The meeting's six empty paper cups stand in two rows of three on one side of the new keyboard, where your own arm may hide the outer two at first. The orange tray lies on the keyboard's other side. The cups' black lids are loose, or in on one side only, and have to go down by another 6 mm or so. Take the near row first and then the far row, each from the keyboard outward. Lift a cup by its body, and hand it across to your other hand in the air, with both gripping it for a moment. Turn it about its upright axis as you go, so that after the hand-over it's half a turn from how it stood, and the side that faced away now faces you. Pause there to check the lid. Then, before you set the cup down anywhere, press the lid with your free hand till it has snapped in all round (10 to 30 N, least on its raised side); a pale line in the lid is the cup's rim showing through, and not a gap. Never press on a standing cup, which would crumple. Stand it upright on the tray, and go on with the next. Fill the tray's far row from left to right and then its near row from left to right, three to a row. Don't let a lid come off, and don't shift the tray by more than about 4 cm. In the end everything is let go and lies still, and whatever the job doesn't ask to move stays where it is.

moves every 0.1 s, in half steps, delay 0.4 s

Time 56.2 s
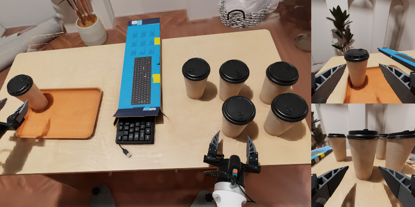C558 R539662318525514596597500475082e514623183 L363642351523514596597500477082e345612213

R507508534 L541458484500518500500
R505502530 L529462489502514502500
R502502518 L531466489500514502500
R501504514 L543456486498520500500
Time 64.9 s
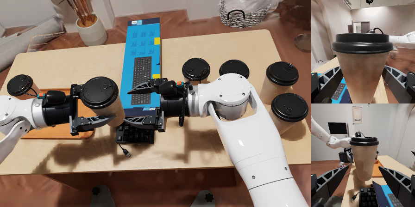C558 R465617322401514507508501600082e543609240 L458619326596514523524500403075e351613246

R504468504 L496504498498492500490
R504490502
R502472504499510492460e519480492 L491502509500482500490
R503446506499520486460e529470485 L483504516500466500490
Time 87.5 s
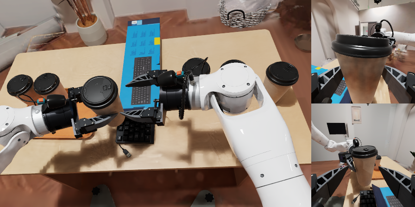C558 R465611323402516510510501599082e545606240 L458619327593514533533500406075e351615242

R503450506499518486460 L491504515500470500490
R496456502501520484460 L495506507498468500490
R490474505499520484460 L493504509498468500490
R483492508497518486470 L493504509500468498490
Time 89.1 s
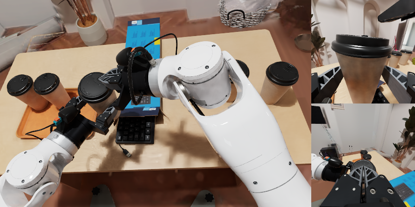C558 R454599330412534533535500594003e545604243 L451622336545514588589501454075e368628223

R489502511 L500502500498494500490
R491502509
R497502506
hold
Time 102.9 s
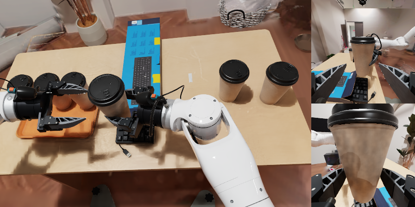C558 R452626327405514527528500596069e536618234 L441617325599514504504499400082e347608249

R492498495502484502500 L504498500502510500500
R494500497500492500500 L504498500502506500500
R496500496500496500500 L504498500502504500500
hold
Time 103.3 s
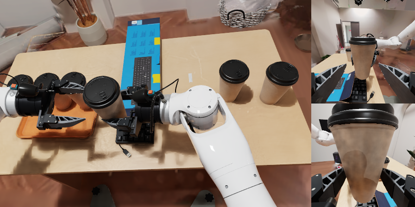C558 R449626325402514514515500599069e535616240 L441617325599514497497499400082e350608253

hold
hold
hold
L514500501
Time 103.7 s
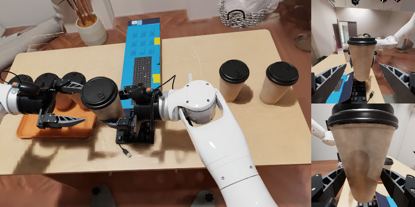C558 R448626324401514509509500600069e533616243 L442617324599514493493500400082e351608255

L528500500
L548502498
L560504495
L560504493
L552504495
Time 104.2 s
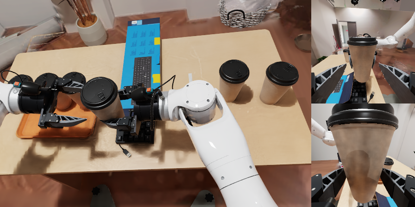C558 R448626324401514509509500600069e533616243 L444617325599514492492500400082e352609256

L536502497
L522502498
L510502501500500500485
L504500502498500500485
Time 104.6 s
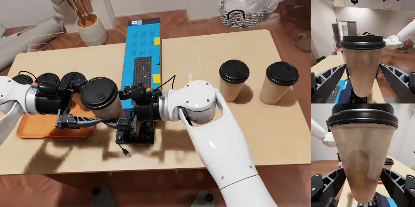C558 R448626324401514509509500600069e533616243 L455618324599514492492500400082e356611258

L500500502500500500492
L500500502500500500492
L500500502500500500492
hold
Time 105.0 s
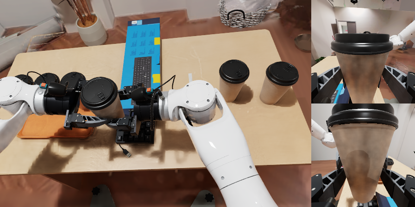C558 R448626324401514509509500600069e533616243 L459618323599514492492500400076e358612259

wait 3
R500500500500498500514
R502500500500498500514
R518502500498500500509
R532504499 L500500500500498500490
R554504499 L500500500500488500490
R568502498e535478487 L498500498500480500490
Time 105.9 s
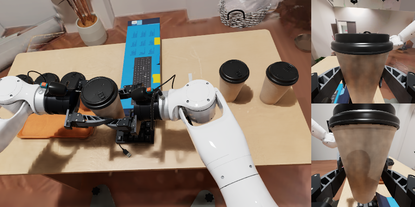C558 R448626324401514508508499600077e534616243 L459618323599514492492500400075e359612259

R570488500e539472489 L496504498498474500490
R564478498 L494504499498468500490
R538452501 L492504499500468500490
R518432502 L490504499500472500490
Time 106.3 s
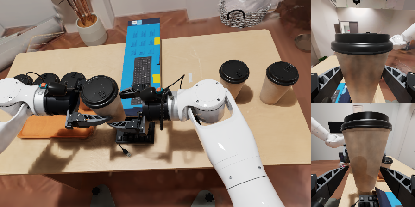C558 R457626323401513507508500600082e537613242 L459618324599514500500501400075e357613255

R506442501504502498500 L492504499498480500490
R506446503504506496500 L490506501498480498490
R504436502500506496500 L486506505500474500490
R502440502502504496500e522472502 L488506501500478500490
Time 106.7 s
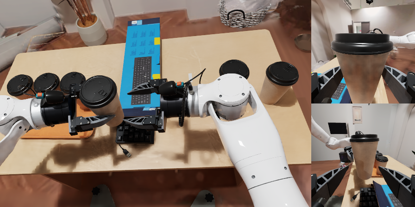C558 R465619323401514507508501600082e543609240 L458618326597514521521501402075e353615246

R502466502e516478503 L494502497500490500490
R502492500 L498502498
R500476502497510492460 L491502507500484500490
R500450504497516486460 L481506514500470500490
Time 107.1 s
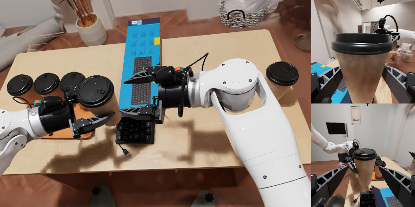C558 R466607323402516511511501599082e546606240 L455619328592514537537500407075e352616239

R494456503501518484460 L482508506498466498490
R487476507500520482460 L482506506498466498490
R475492508497516486470 L484504505498466498490
R469498513499512488487 L483504508500466498490
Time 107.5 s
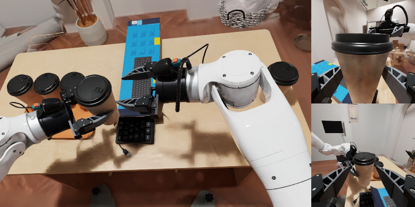C558 R465601323403521515516501599058e549602239 L453619329587514547548501412075e352617234

R461504511499508492500 L485504507500466498490
R457504512 L485508507498466498490
R457506514 L486506505498468498490
R457506518 L485506507498466498490
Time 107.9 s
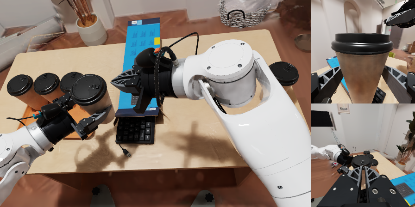C558 R462597325409532528529500596004e550600239 L448620332571514569569501428075e355621226

R459506518 L485504507500466498490
R461506517 L488504505500468498490
R477504512 L496504500498482498490
R481504510 L500504500498486498490
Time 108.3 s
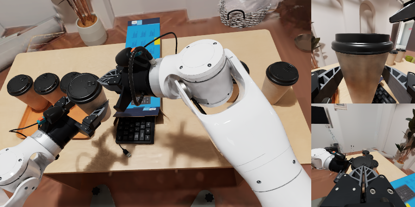C558 R453598328411534530531500595002e546603244 L444621335551514585586501449075e362625219

R481504512 L492504503500480500490
R479504510 L498504500498484498490
R485504511 L500504500498488498490
R489504509 L498502500500490498490
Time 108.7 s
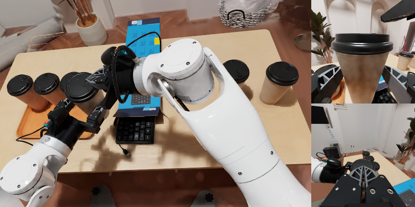C558 R446599330411534529531500595002e542605248 L441622337534514593594501466075e371629216

R489504509 L500502500500494498490
R489504509 L500502500500494500490
R489504509 L498502500
R491502507 L500500500500496500490
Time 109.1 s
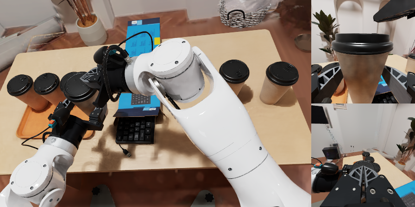C558 R442600331410534529531500595002e539606251 L440622338523514596597500477075e376631215

R496502504
R500502504
R502502504
R502502504
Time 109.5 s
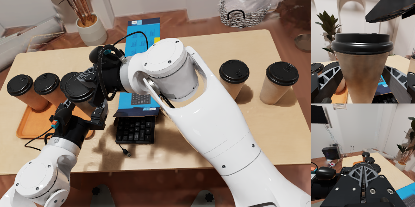C558 R439600332411534529531500595002e538606252 L440622338519514597598500481075e379631215

R502500504
hold
hold
hold
hold
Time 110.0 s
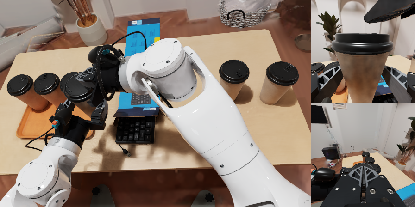C558 R439601333411534529531500595002e537606253 L440622338518514597598500481075e379631215

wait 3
R500506502
R500510504
R498524500
R498538498
R500544496
R502546498
R502544496 L502494500
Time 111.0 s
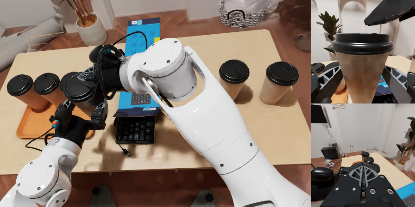C558 R439602334411534530532499595002e537606252 L440622338518514597598500482075e379631215

R502538496496502496500 L502492500
R502534496493502495500 L502490500
R502532496493502495500 L502490500
R504504496493500495500 L502488500
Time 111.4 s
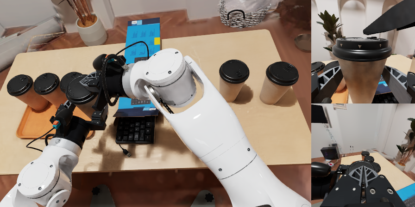C558 R439606334410532530531498595002e537608251 L439624338518515597598501482075e379631215

R504478496496500496500 L502490500
R502456498 L500494500
R502446500 L498508500
R500460500 L498518500
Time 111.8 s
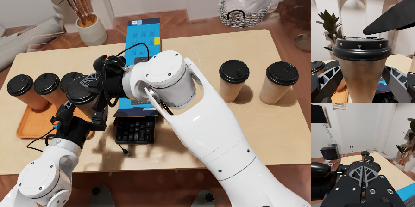C558 R439606334410532531532499595002e537608251 L439624338518515597598501482075e379631215

R498482498 L498518500
R498498496 L498512500
R498498496 L498508500
R500498496 L498506500
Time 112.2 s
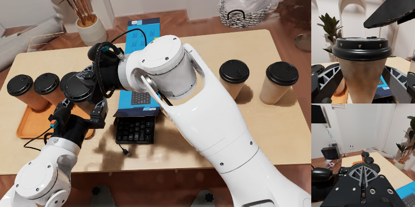C558 R439599334411534530532500595002e537606253 L440621338519512598598500481075e379631215

R500498496
hold
hold
hold
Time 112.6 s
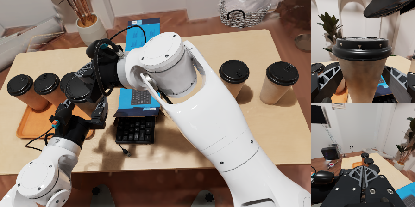C558 R439598334411534530532500595002e537605254 L440622338518513597598500481075e379631215

R510500501500506500540 L490502499
R518500500500512500540 L482500500
R538504503500520502540 L462500503
R554506503502528504540 L444504505
R562516503502530504534 L432510504
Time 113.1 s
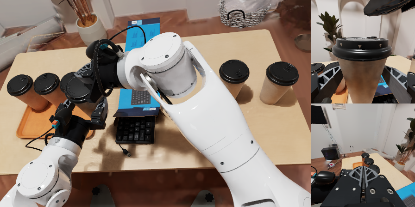C558 R440598333411534531533500594009e537606253 L439622338518514597598500482075e379631215

R562520501500524504518 L434514504500502500490
R562526503500522502505e529500439 L434518504
R560530503502522502500e527498439 L432520504
R556536501502520502500 L434526504
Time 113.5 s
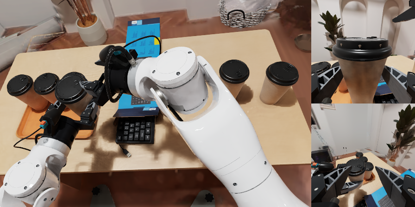C558 R448599334417532545548500588071e540609244 L431623339518514597598500482075e373629213

R554538501500520502500 L434528504
R554538501500522502500 L434528504500502502490
R554538501502520502500 L434526504
R554540501502520502500 L432526504
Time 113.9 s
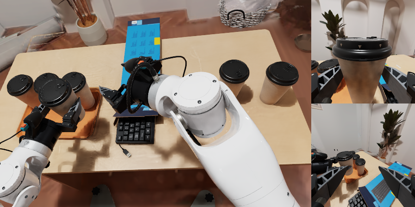C558 R461604335425529559562500579082e545610232 L417627340519514597598499481075e365625209

R556540503502520500500 L434526504
R552538501500520500500 L434528504
R554538501500520502500 L434526504498502502490
R554538501502520502500 L434526504
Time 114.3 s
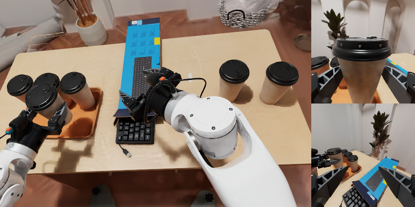C558 R472612335434527570573500569082e546611220 L404632340520513597598499480075e358621205

R556542503502520502500 L432524506e490490495
R556540503502520502500 L434528506500502500490e494494497
R556542503500522502500 L434526506
R556542501500522502500 L432526504
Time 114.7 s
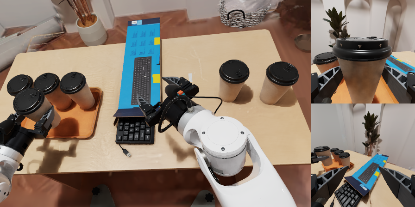C558 R483619336444525579582500558082e546612211 L390638341521514597598499479075e354617204

R556542501502520500500 L434524504
R556540503502520500500 L436528508
R556540503500520502500 L441532509
R556542501500522502500 L455528516
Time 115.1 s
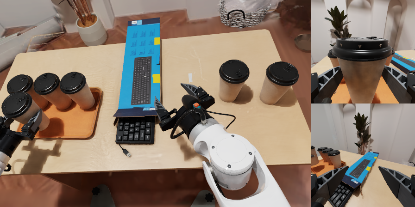C558 R494627336456523587589500545082e544613204 L377643342522514597598499478075e352615204

R558542501502522500500e472518480 L468526521
R556542501502520500500 L486520519
R558542503502520502500 L495516516
R556542503502520502500 L503510510
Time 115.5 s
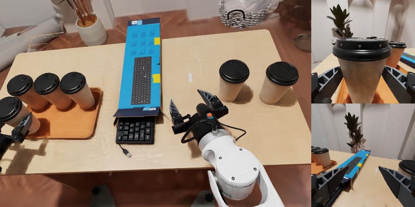C558 R506634337469521593595500532082e541614199 L365650344522514597598499478075e350614206

R556542501500522500500 L504508504
R558542503500522500500 L504504502
R558540503502520500500 L504500502
R557542507504522500500 L504500502502504502514
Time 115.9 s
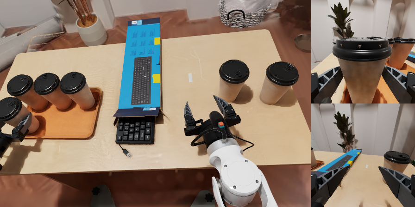C558 R517642337482519597598500518082e536617197 L361654347521515597598499479075e350616210

R555544509504524502500 L504500502502504502509
R547548510502526502500 L501498492500502500506
R543548510502528500500 L498496482
R525532510502520500500 L493498462
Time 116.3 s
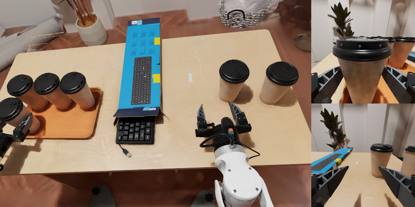C558 R529650338497517598600499503082e532620197 L361655347522514597598500478076e350616210

R511518509500514500500 L490498455
R507508509502510500500 L490500459
R501506506 L496500474
R500504502 L496500480
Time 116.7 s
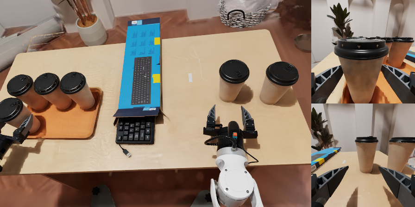C558 R539658340516515598599500484082e526625200 L361655344522514596597500477082e350615209

L496498478
L496500478
L496500482
L497498484
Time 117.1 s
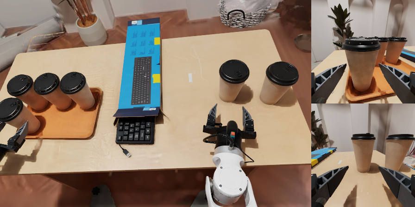C558 R540660341521514597598500479082e524627202 L359654338522514596597500477082e349613203

L497498484
L497500484
L499500486
L499500492
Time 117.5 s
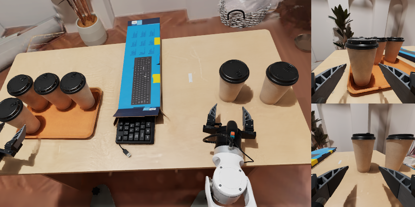C558 R540660341521514597598500479082e524627202 L358654334522514596597500477082e349611200

hold
hold
hold
R503502512 L502496496
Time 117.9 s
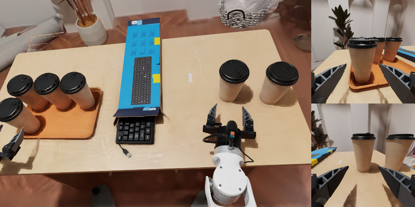C558 R540660341521514597598500479082e524627203 L358654332522514596597500477082e349610198

R506504526 L500490496
R510506547 L499474492
R511508561 L497462488
R514506567 L501448484
R514508567 L506440481
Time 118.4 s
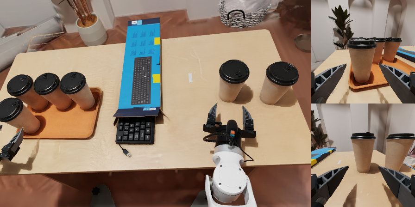C558 R541660343522514597598500478082e523627205 L358653331523514596597500477082e348609197

R513510561 L517436484
R511510557 L523436488
R508508541 L532436493500504500500
R504504528 L536436497500506500500
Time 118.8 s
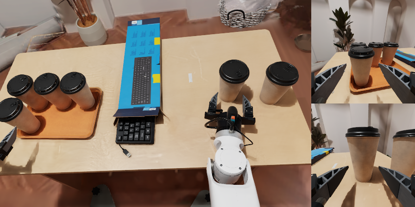C558 R544662355521514597598500478082e523628217 L358644329523514596597499477082e347606193

R501504512 L524458500
R500500504 L530462499502510502500
L542456498500518500500
L532464501500514500500
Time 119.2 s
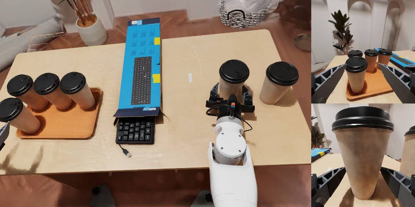C558 R546663365522514597598500478082e522628228 L363631327524514596597499476082e346601188

R498500500500500500480 L526474502500512502500
R498500500500500500480 L534476499500516502500
R500498500500500500489 L542474500502520502500e491498513
R500496500500500500494 L542480500500520500500e489500517
